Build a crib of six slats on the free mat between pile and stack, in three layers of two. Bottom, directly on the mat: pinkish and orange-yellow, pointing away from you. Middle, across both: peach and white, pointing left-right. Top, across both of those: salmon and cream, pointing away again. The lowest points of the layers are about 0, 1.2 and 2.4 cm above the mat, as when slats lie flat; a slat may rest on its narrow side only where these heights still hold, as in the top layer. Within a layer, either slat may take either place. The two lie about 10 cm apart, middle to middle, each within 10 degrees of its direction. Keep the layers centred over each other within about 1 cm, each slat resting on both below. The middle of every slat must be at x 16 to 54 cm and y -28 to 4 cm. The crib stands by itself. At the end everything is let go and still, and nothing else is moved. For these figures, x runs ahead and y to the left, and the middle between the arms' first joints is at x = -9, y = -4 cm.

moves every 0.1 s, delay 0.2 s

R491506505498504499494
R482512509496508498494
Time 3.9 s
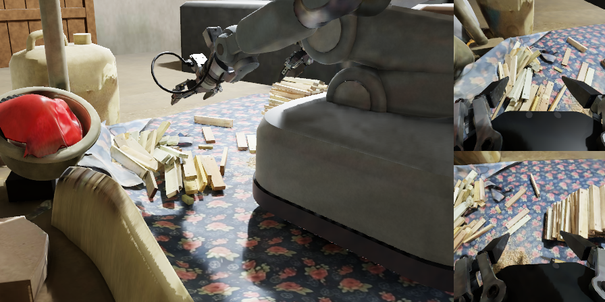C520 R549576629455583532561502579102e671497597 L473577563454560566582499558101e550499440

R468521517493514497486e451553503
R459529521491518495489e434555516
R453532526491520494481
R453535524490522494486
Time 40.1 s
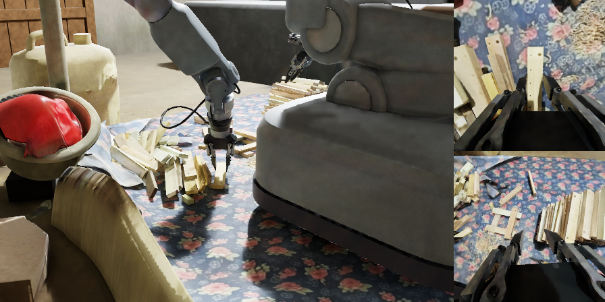C520 R553577639456585528554500584045e659463641 L497627560501596529600500496029e450492492

L499481513
L500487509
L501495504
hold
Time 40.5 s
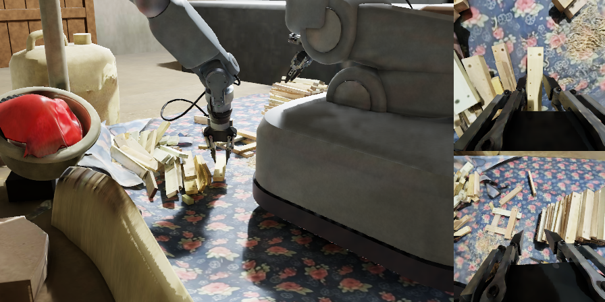C520 R553577639456585528554500584045e659463641 L497622564501596529600500496029e449490492

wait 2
L501495509500501500490
L502491520501502500490
L503486540503502500490
L504484549504501500490
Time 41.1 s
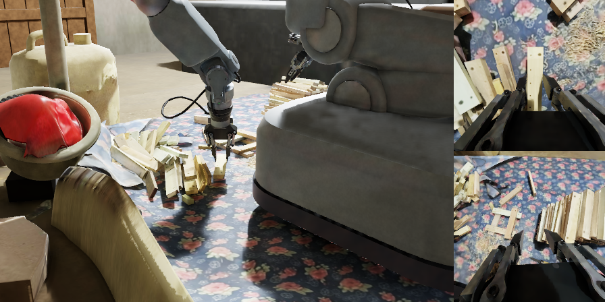C520 R553577639456585528554500584045e659463641 L498621565501596529600500495029e449490493

L502488554502487500490
L501493552500474500490
L505496552500471500490
L505499551500470500490
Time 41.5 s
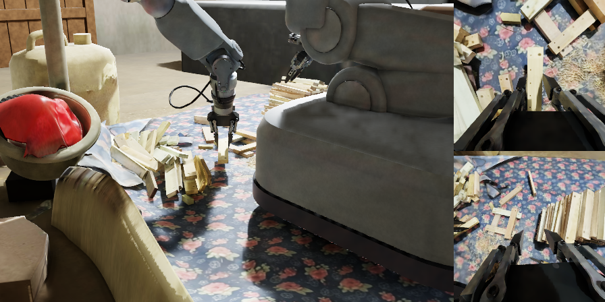C520 R553577639456585528554500584045e659463641 L499616583497595531600500507029e451495502

L503500552500469500490
L503500551499469499490
L501505542499475499490
L499510534500480500490e534523525
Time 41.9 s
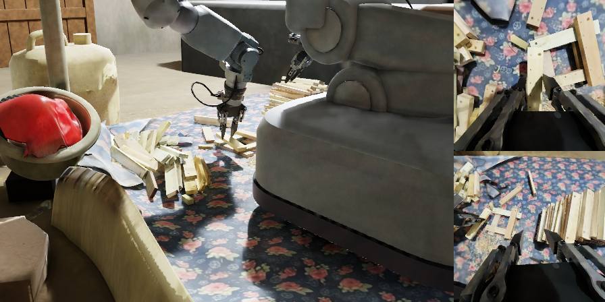C520 R553577639456585528554500584045e659463641 L502616604485595526587500549029e462509516

L497517515499488501490e525517511
L499519504499496500490
L497513499
L498505500
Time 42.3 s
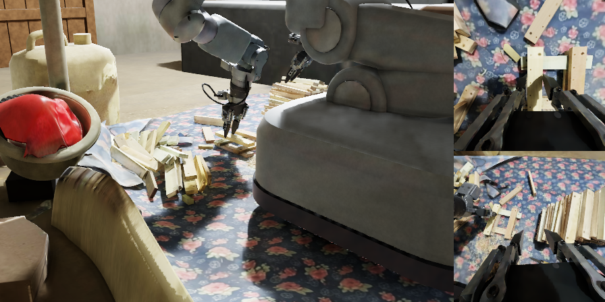C520 R553577639456585528554500584045e659463641 L503619615480596521574500567029e474516525

L501501501501500500518
L501500500501500500518
L500500499500500500516
L500500500500500500505
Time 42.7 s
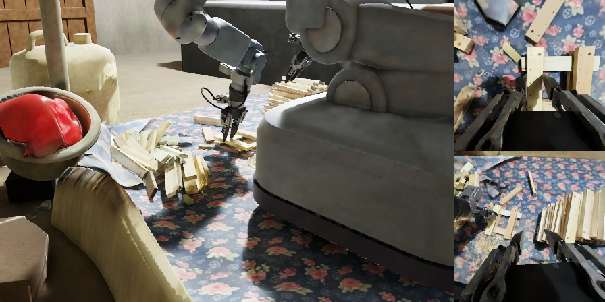C520 R553577639456585528554500584045e659463641 L502622615480596521574500568036e475517525

hold
hold
L500490500
L500480500
L502465498501500500510
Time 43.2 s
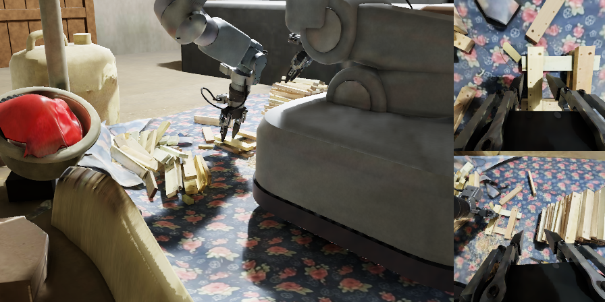C520 R553577639456585528554500584045e659463641 L502621614480596521574501568046e474517524

L504456493501500500510
L509454482501501499517
L512455474501501499512
L512465475501500499512
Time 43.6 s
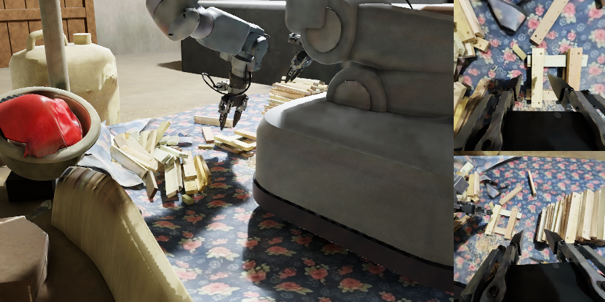C520 R553577639456585528554500584045e659463641 L502608611479596520573502568056e470514521

L512474481501500499507
L507487490
L503495497
hold
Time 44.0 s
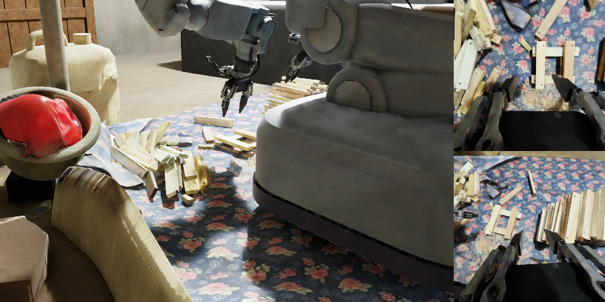C520 R553577639456585528554500584045e659463641 L505596602479596521574501568069e466512515

hold
hold
hold
hold
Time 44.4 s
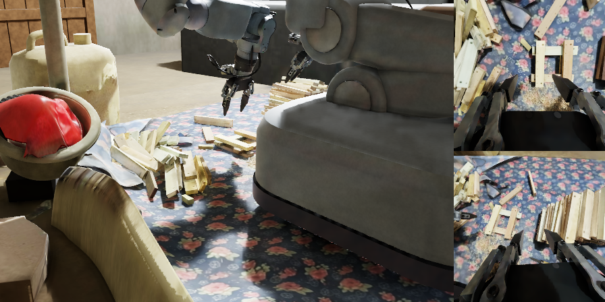C520 R553577639456585528554500584045e659463641 L506595601480596521574501568070e466512514

hold
hold
hold
hold
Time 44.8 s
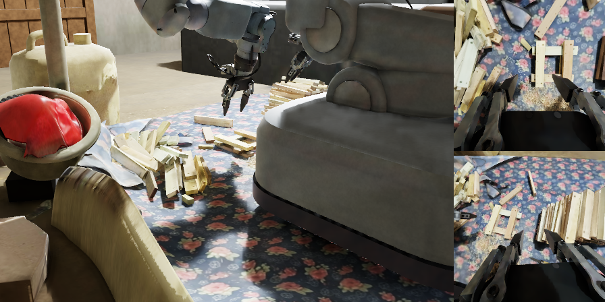C520 R553577639456585528554500584045e659463641 L506595601480596521574501568070e466512514

hold
hold
hold
hold
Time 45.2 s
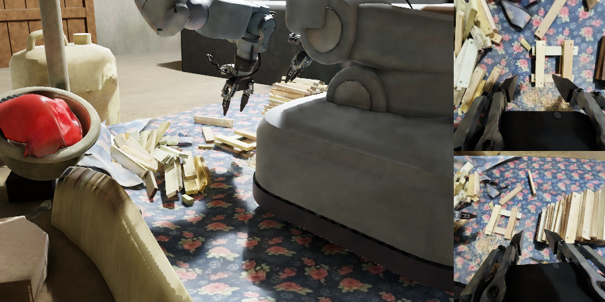C520 R553577639456585528554500584045e659463641 L506595601480596521573501568070e466512514

done
